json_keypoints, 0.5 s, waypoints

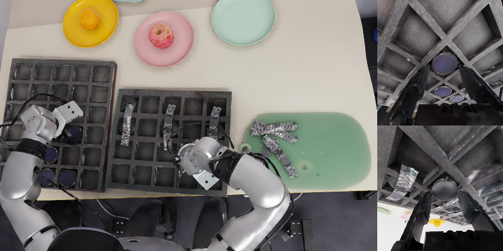R 257 -74 54, 22 19 -96, -66 75 0, 48. L 317 284 40, -2 1 -100, -74 -68 0, 58. Camera 147 -203 867, 22 16 -96, 2 -99 -16
{"right": {"points": [231.3, -96.8, 168.7, 279.7, -99.1, 53.8, 234.6, -48.0, 53.9]}, "left": {"points": [318.5, 282.7, 159.8, 287.9, 258.1, 40.0, 345.1, 310.7, 39.7]}}

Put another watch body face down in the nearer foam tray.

{"right": {"points": [225.6, -97.6, 160.3, 271.4, -96.3, 45.7, 234.0, -53.3, 45.4]}, "left": {"points": [318.6, 282.4, 151.8, 288.2, 256.1, 32.2, 346.0, 308.6, 31.4]}}
